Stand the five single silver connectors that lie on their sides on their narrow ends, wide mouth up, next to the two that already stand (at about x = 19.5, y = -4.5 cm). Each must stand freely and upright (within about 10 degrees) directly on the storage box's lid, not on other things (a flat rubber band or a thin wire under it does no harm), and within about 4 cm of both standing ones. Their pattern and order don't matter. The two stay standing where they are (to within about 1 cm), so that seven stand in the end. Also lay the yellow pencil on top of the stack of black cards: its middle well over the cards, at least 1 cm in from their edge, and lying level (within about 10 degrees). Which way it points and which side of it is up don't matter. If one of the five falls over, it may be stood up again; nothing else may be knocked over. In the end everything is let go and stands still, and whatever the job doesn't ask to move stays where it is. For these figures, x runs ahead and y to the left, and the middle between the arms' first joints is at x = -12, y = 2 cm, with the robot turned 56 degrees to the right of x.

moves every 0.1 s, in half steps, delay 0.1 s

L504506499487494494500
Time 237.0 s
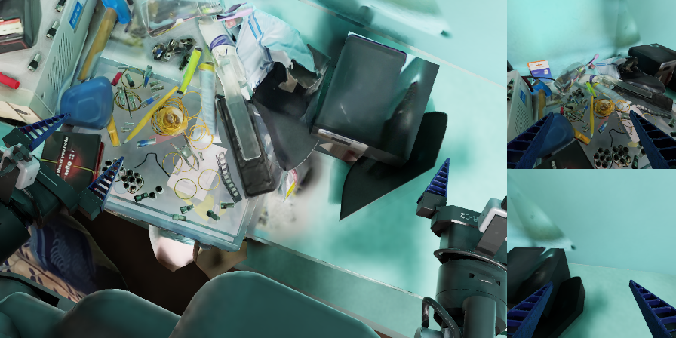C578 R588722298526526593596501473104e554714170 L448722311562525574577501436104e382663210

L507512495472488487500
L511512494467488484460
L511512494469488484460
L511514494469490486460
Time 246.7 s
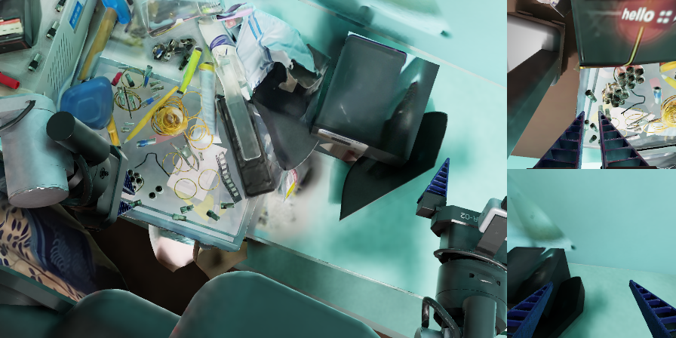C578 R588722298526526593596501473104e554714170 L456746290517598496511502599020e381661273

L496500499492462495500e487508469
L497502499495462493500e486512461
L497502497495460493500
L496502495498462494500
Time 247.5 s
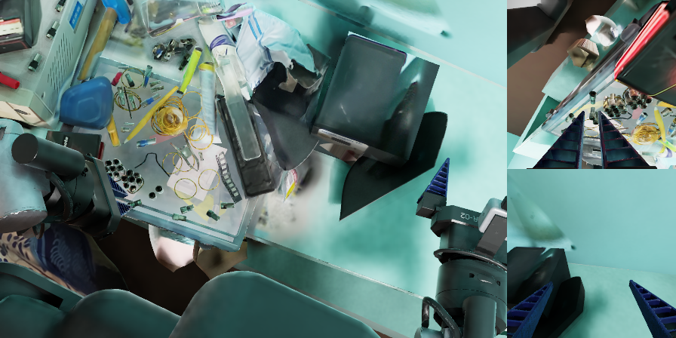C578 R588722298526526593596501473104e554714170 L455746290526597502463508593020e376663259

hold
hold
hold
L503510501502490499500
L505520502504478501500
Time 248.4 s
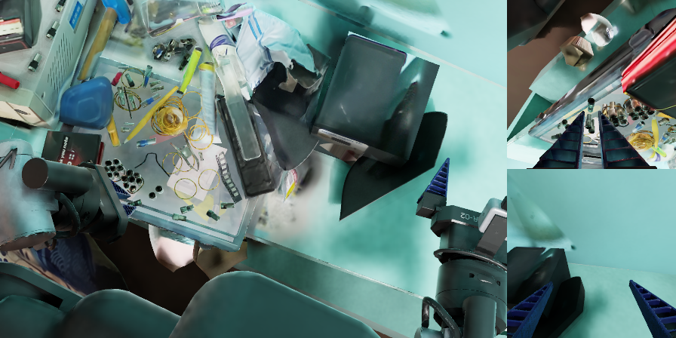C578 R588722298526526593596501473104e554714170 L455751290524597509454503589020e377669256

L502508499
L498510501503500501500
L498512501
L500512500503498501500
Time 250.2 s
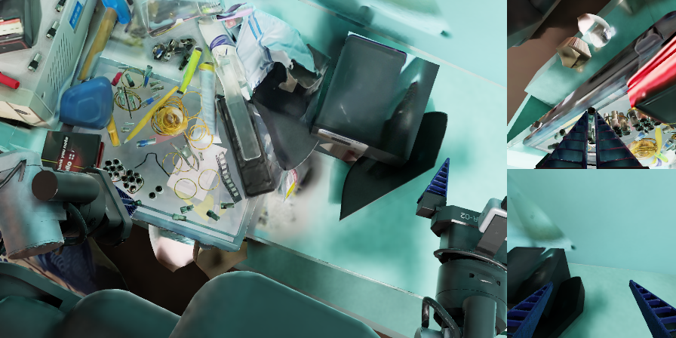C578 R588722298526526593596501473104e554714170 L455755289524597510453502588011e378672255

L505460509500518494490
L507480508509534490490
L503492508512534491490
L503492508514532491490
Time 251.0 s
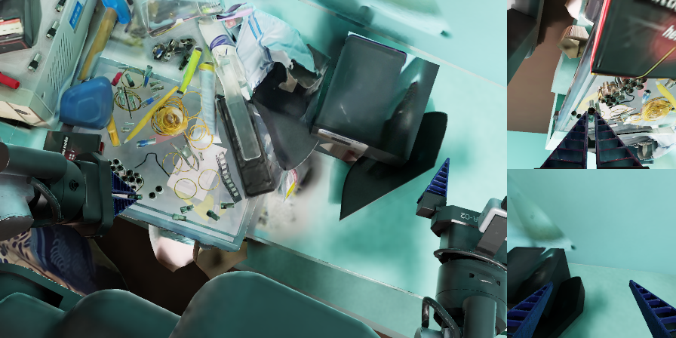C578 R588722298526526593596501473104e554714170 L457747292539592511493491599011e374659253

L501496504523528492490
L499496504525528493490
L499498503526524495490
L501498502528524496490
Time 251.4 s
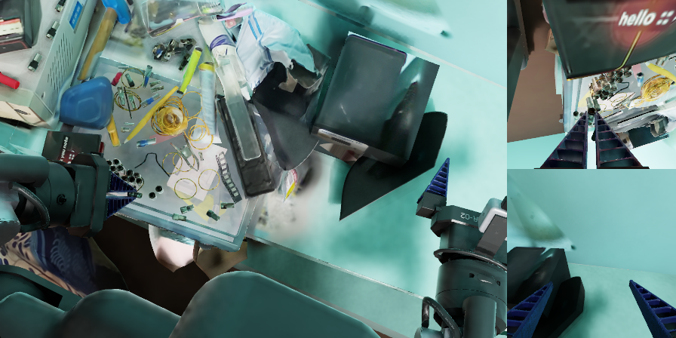C578 R588722298526526593596501473104e554714170 L457746293546587518514473595011e374656248

L502498499529524498490
L501498497529522498490
L504498499530522500490
L503498497530520502490
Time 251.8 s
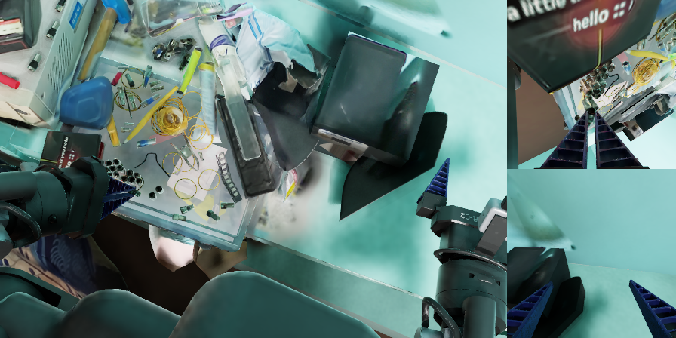C578 R588722298526526593596501473104e554714170 L457746294550582528530453583011e373655242

L505496496532520501490
L504498494530520502490
L505498496531520504490
L503498497532518507490
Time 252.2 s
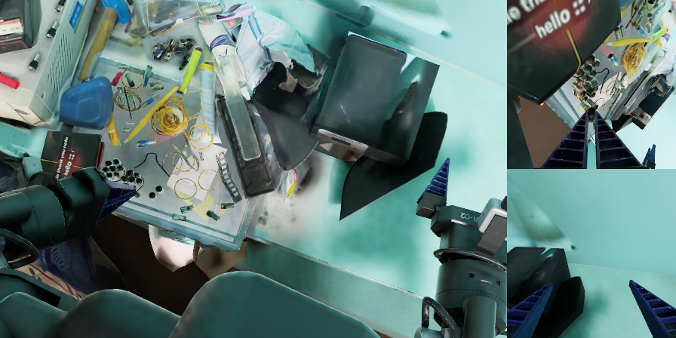C578 R588722298526526593596501473104e554714170 L457745295554575539543436563011e374656234

L503498497532516507490e511524447
L508496497532516507490
L506498498531516510490
L503498497532516512490
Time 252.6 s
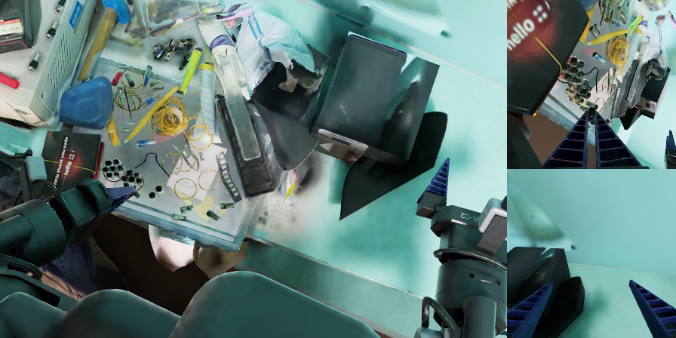C578 R588722298526526593596501473104e554714170 L458745295555567550555426539011e376661224

L504498499532514512490
L504500499530514513490
L506500498531514514490
L505500496533512514490
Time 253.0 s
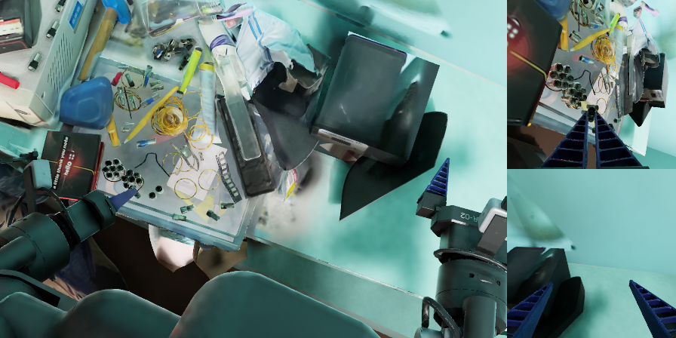C578 R588722298526526593596501473104e554714170 L458745295554560559566426514010e379665216

L505500496531512514490
L503500497531512514490
L504498499531512516490
L503502497531510516490
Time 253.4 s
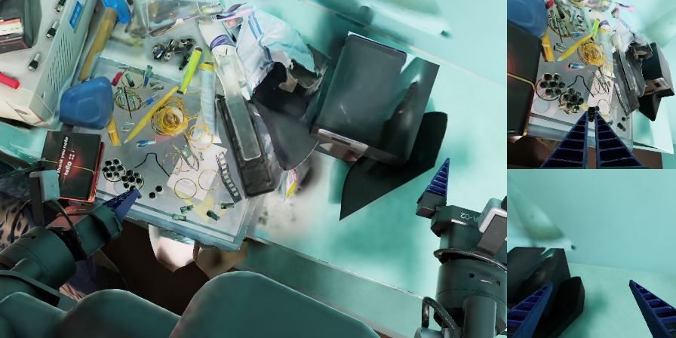C578 R588722298526526593596501473104e554714170 L459745294554551567575435490010e385669207

L503500497531510516490
L502502495530510519490
L502502495530510519490
L504500494531510516490
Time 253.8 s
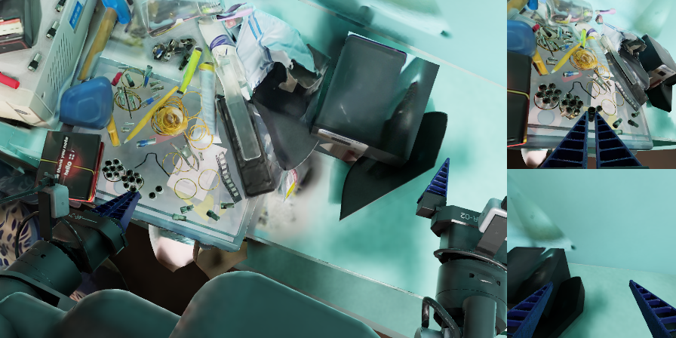C578 R588722298526526593596501473104e554714170 L459745294553542574581451469010e392673199

L502502495530510519490
L502502493530510519490
L502500493531510521490
L500502494529510521490
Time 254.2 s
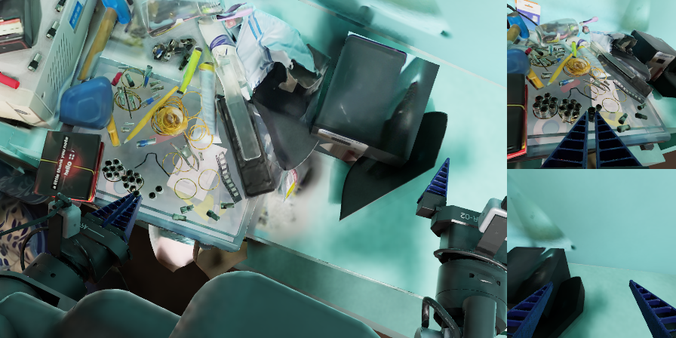C578 R588722298526526593596501473104e554714170 L460745293554532578584472453010e400677193

L499500498517506511490
hold
L501496504
L503496503
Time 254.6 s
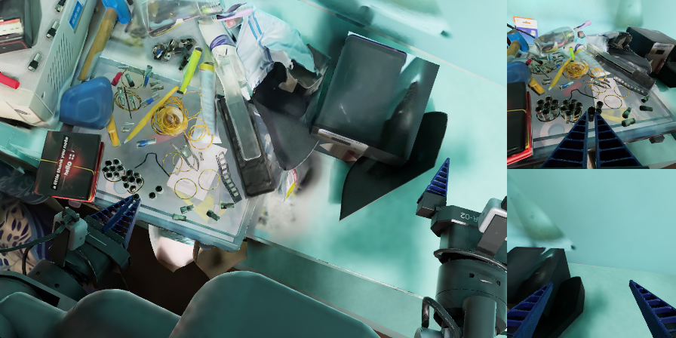C578 R588722298526526593596501473104e554714170 L459745292555528579584483448010e404679191

L503496503
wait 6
L502510499506506504490
L502518499509510507490
L497524499510510509490
L497516499506506506490
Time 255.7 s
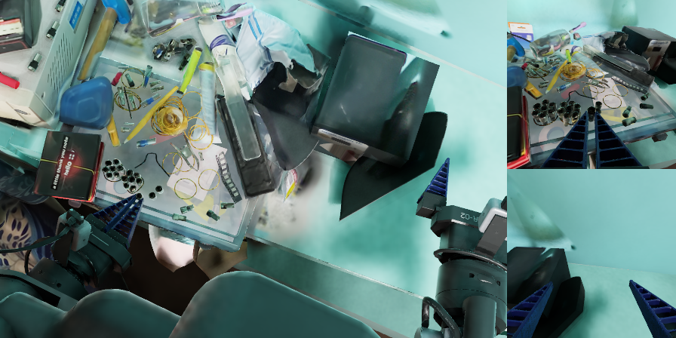C578 R588722298526526593596501473104e554714170 L460746292557526578582487444010e404680192

L496514499
L497512499
L497514499
L499514498
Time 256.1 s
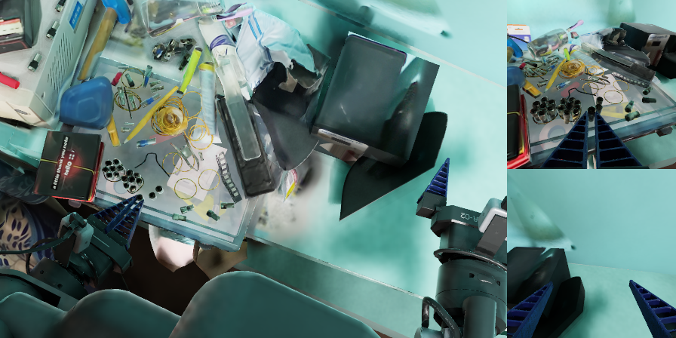C578 R588722298526526593596501473104e554714170 L460749292558525577581490442010e404683193

L499514498
L499510498e492502507
L499508498e490500508
L499508498
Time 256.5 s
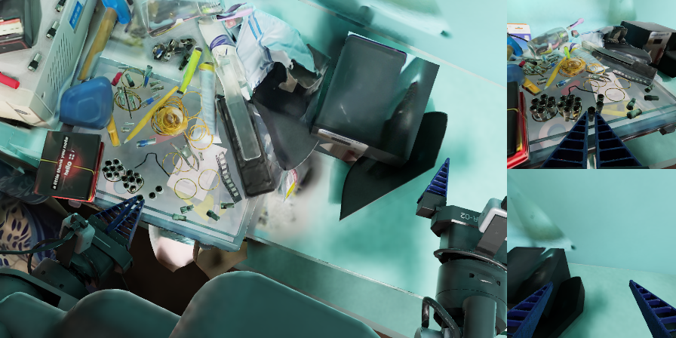C578 R588722298526526593596501473104e554714170 L460751292558525577581491442010e404684193

L499506498497500499514
L499504498497500499507
L499504498
hold
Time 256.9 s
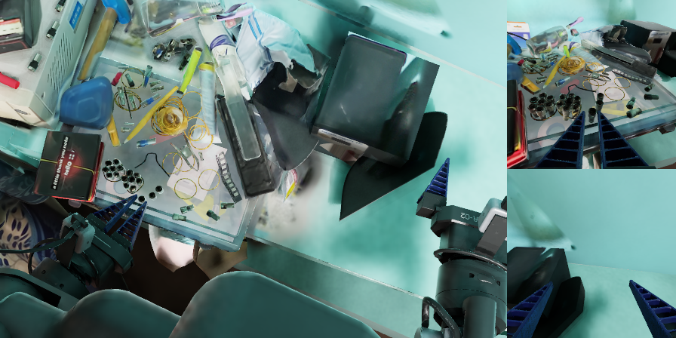C578 R588722298526526593596501473104e554714170 L460751292559525577581490442018e403684194

hold
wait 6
L494480494
L489460487
L493468488486498497500
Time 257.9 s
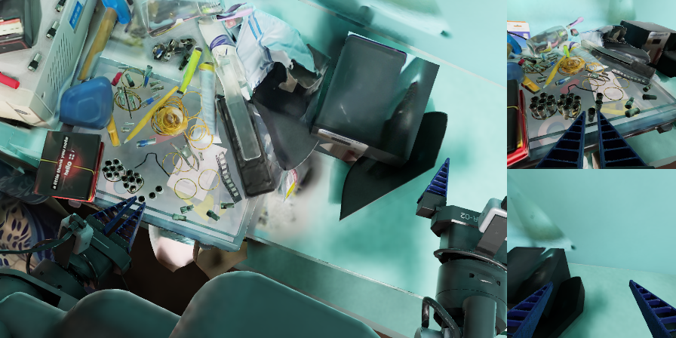C578 R588722298526526593596501473104e554714170 L460749291559526577581489442018e402682194

L501486491471494489500
L509490490466492487506
L511492490466492487506
L512492491466494487500
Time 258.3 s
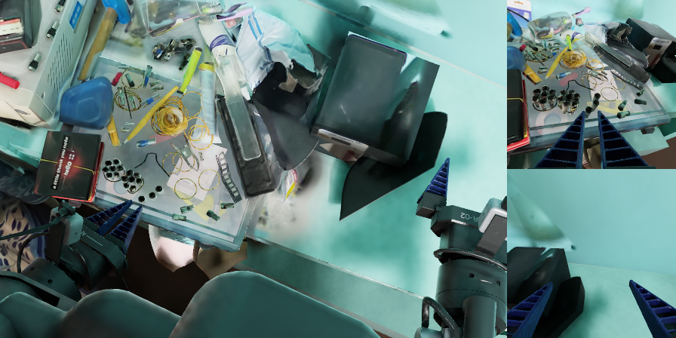C578 R588722298526526593596501473104e554714170 L459747289557538573582472450021e395673196

L510492492466494487500
L511492494466494487500
L511492496466494487500
L513492500467494486500
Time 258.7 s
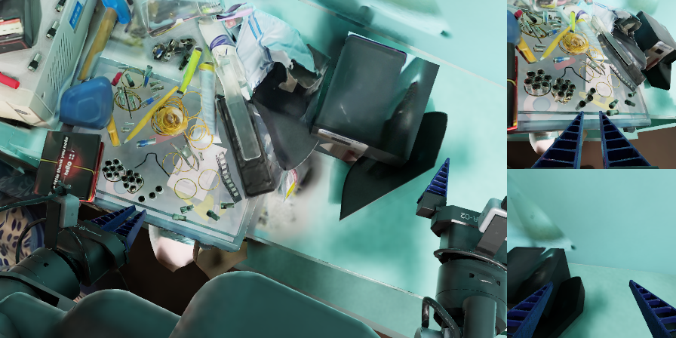C578 R588722298526526593596501473104e554714170 L461747287557551564581452466023e386667204

L513494500467494486500
L513496502467492486500
L514496503467492486500
L514496503467494486500
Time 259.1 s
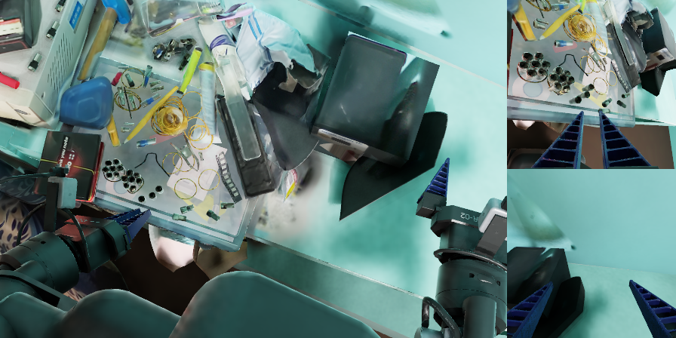C578 R588722298526526593596501473104e554714170 L463747287559560553577438485023e379664217

L512498504467494486500
L512498504466492489500
L510500505466492493500
L512498504466490495500
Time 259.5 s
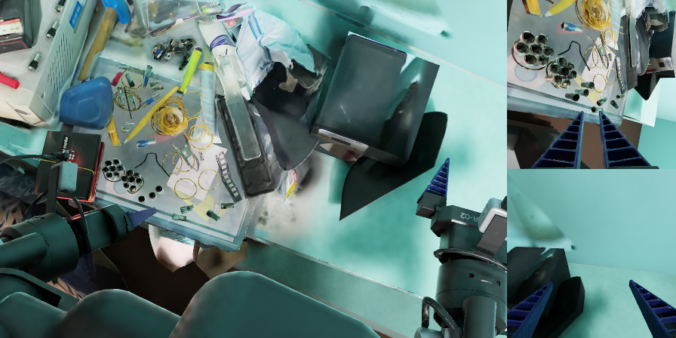C578 R588722298526526593596501473104e554714170 L465747287562567540571430509023e374660232

L512498504466490495500
L514498503466490500500
L511502507467488503500
L513496506467488503500
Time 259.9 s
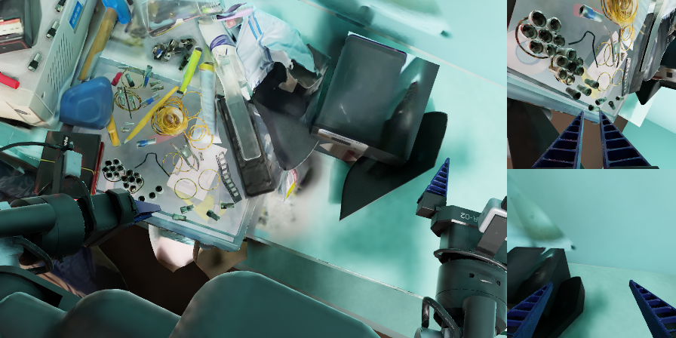C578 R588722298526526593596501473104e554714170 L467748287560576527568435534023e374657247

L511496502468486505500
L510498505470484511500e510512545
L513498502470484511500
L515494501472484510500
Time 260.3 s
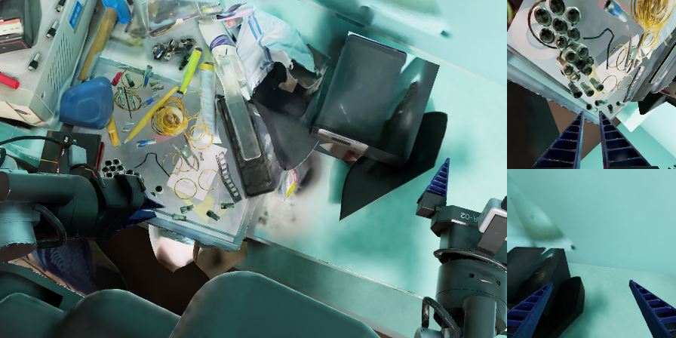C578 R588722298526526593596501473104e554714170 L468748287553583515566448554023e375657257

L511496502473482514500
L511494502474480516500
L513492502476478517500
L515492499481476518500
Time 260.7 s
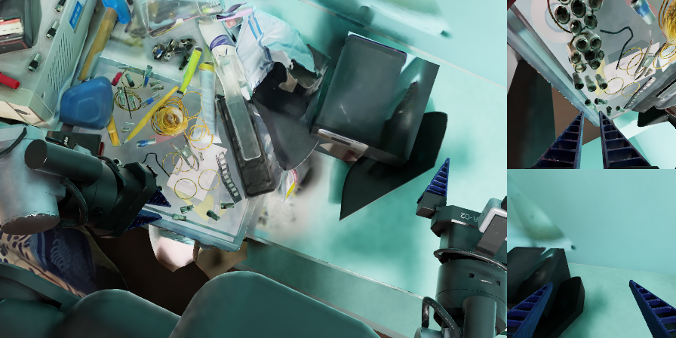C578 R588722298526526593596501473104e554714170 L470748287541591502560471575023e379663267

L516492498483474517500
L515490495486472516500
L515490495489470517500
L516490490491470516500
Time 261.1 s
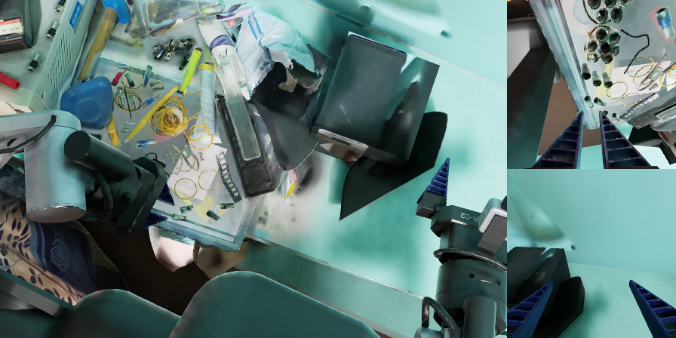C578 R588722298526526593596501473104e554714170 L471747286528596497544489589023e385672275

L516488492494470513500
L511492494498484507500
L508496497
hold
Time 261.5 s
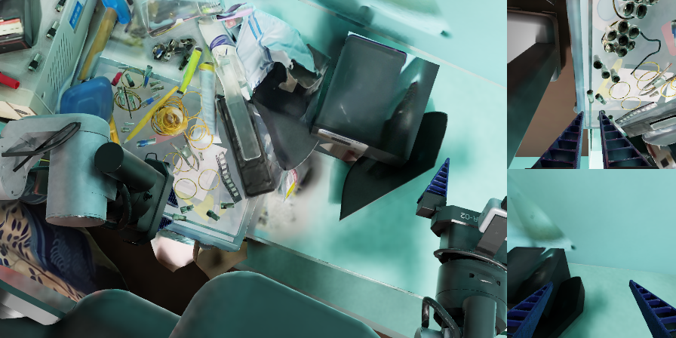C578 R588722298526526593596501473104e554714170 L473745285521598498529496596023e391678280

hold
hold
L504514499496484495500
L504528499494470494500
L497524497492478496500
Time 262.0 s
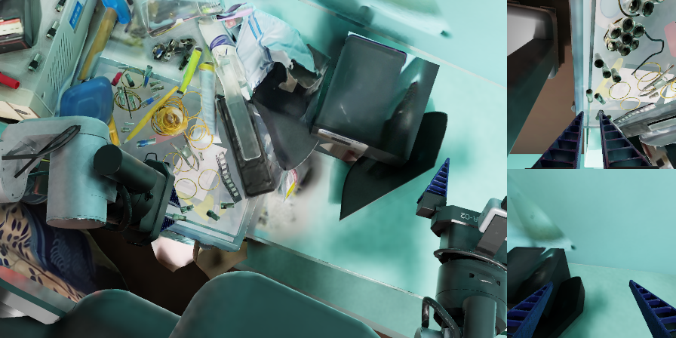C578 R588722298526526593596501473104e554714170 L474746285523597498525496597023e391679279

L499520498495486498500
L499520503497486497500
L499520498497486497500
L497514499497490499500
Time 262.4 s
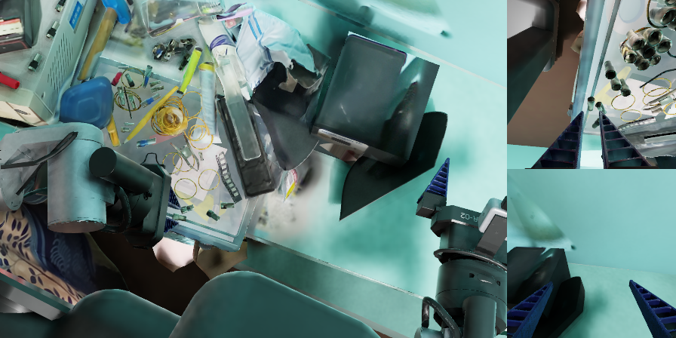C578 R588722298526526593596501473104e554714170 L474751285526597498510499599023e389682274

L499510498
L500512500
L500512500
L498512501
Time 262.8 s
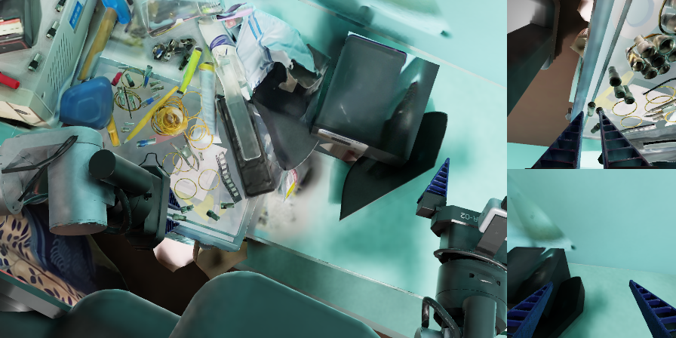C578 R588722298526526593596501473104e554714170 L474753285526597498507500600023e389683273

L497512499
L499510498
L499506498
L498504501500500500477
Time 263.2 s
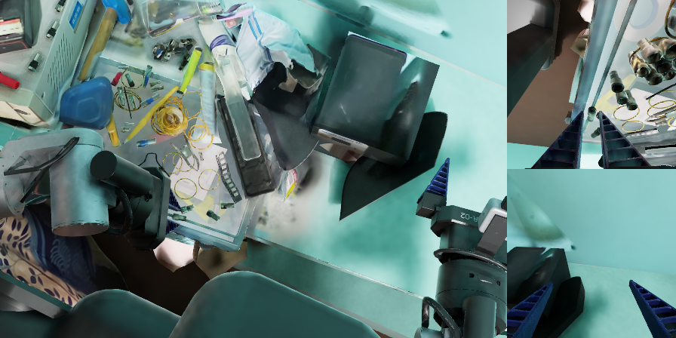C578 R588722298526526593596501473104e554714170 L474755285526597498507500600023e389684272

L498502501500500500477
L498502501500500500489
L498502501500500500490
L498502501500500500490
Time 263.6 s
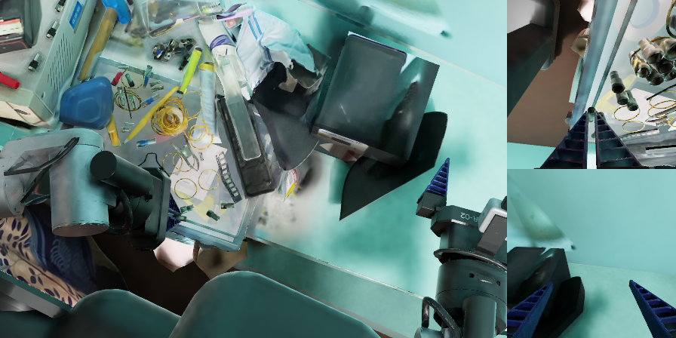C578 R588722298526526593596501473104e554714170 L474755284526596498508500600011e389684272

L498502501501500502490
hold
hold
hold
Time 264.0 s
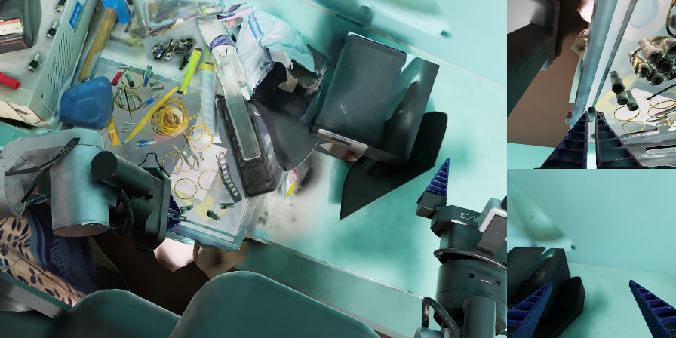C578 R588722298526526593596501473104e554714170 L474755284526597498508500600011e389684272

hold
L498486501
L498472501
L504472505505516492490
L503482509512530485490
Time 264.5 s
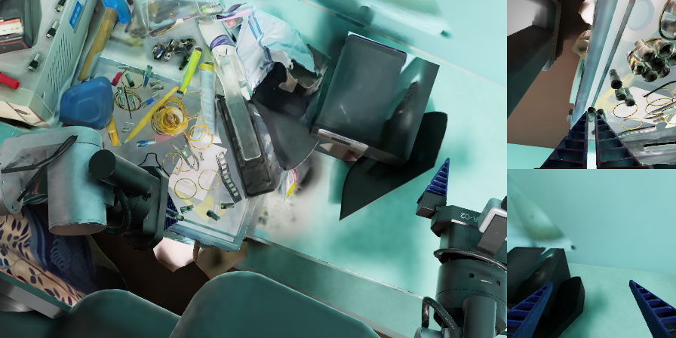C578 R588722298526526593596501473104e554714170 L474752285526596498510499600010e388682273

L497490510514530486490
L497492510516530486490
L498490507518530485490
L498492505518528485490
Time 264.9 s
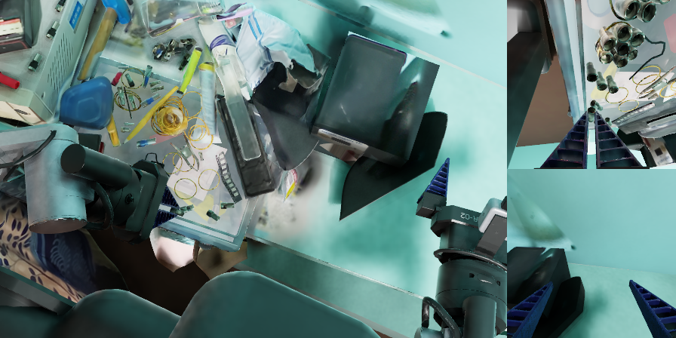C578 R588722298526526593596501473104e554714170 L474750287536593502532486594010e383674270

L499492504521526486490
L498494505521526486490
L499492503522526486490
L497496503525522487490
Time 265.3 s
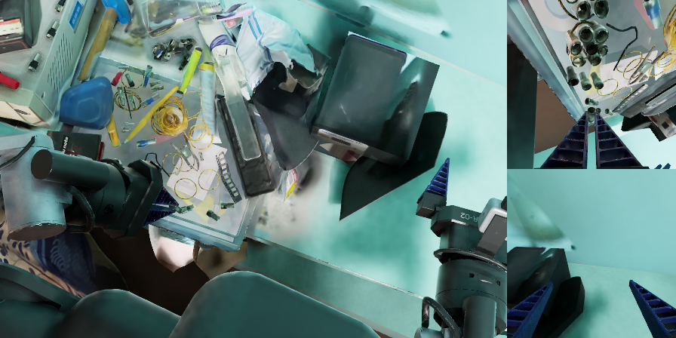C578 R588722298526526593596501473104e554714170 L474748288547588507548468582010e379666265

L496496501528522488490
L499494498528522490490
L500496500529520492490
L502496499531518491490
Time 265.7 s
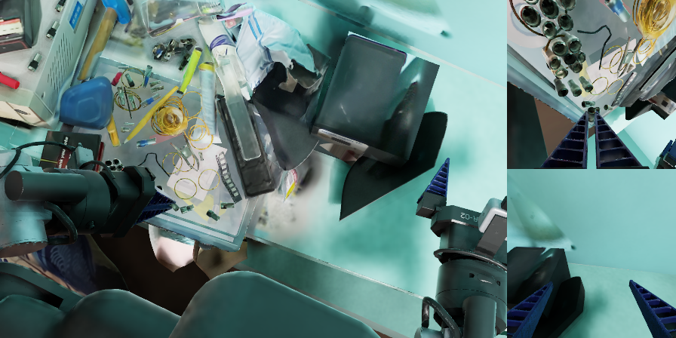C578 R588722298526526593596501473104e554714170 L473748290556581517557448564010e376661259

L502496499531518493490
L501494497532516495490
L502494499532516495490
L502494499533514497490
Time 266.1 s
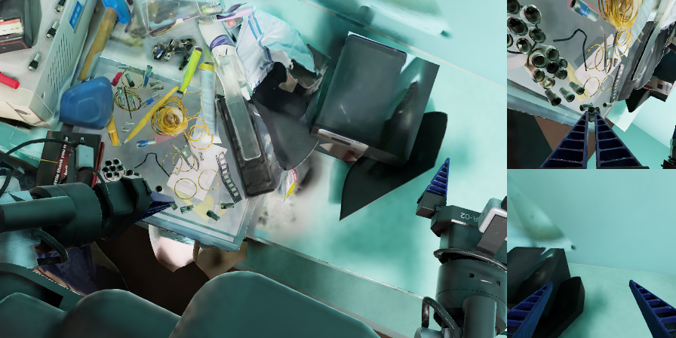C578 R588722298526526593596501473104e554714170 L473747290562573528561432541010e375662250

L500498500534512500490e500526436
L501498497534510500490
L502496499535510502490
L500498500534510505490
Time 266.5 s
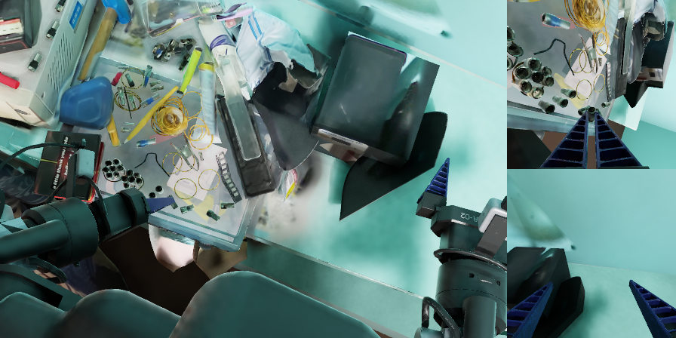C578 R588722298526526593596501473104e554714170 L473746291565565540565425515010e375667238

L503498501534508505490
L502498499534506507490
L500500500533504509490
L500500500534504511490
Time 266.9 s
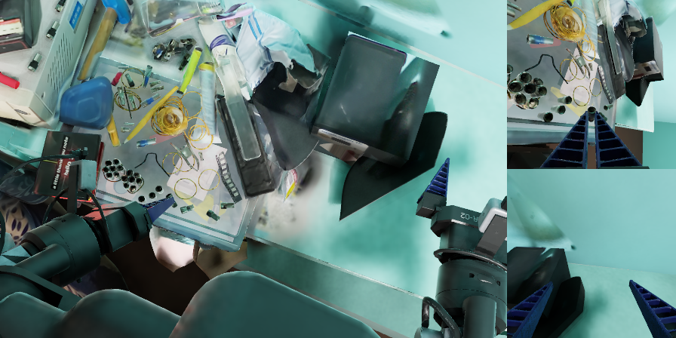C578 R588722298526526593596501473104e554714170 L473746291564556552569428491010e379672224

L502498499534504513490
L502498499533502514490
L503498501533500514490
L503500501533500516490
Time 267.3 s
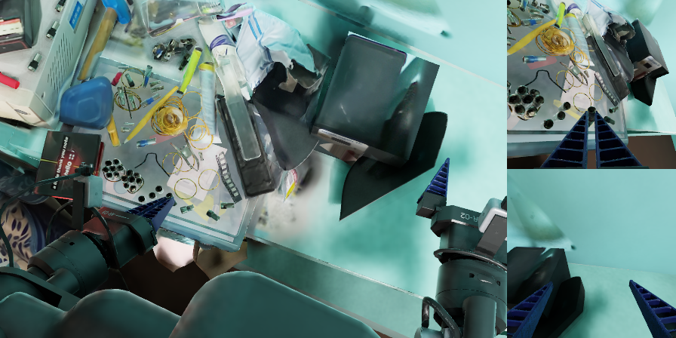C578 R588722298526526593596501473104e554714170 L473745292561547564576441472010e387677210

L503500501531500516490
L501500502530498519490
L501500502531498521490
L502500499530498519490
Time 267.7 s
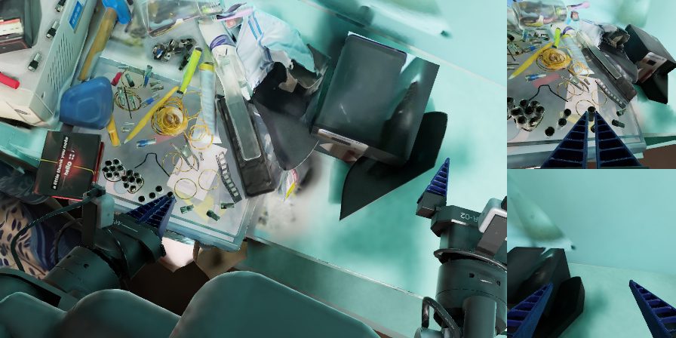C578 R588722298526526593596501473104e554714170 L473745292555539574583461459010e400681196

L503500501529498521490
L501500502528498524490
L501500502517498511490
hold
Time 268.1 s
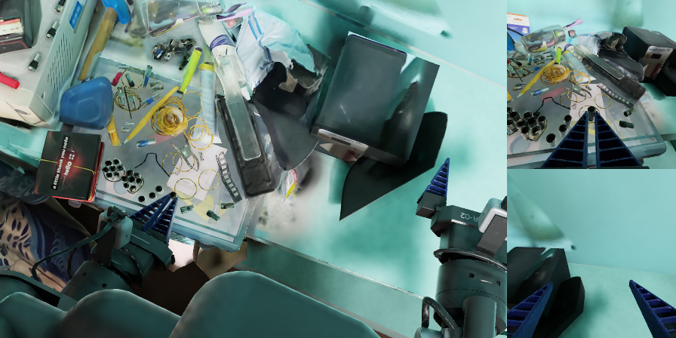C578 R588722298526526593596501473104e554714170 L474745292549531581587483454010e415683186

hold
L499496503
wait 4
L500510500506506504490
L500518500511512507490
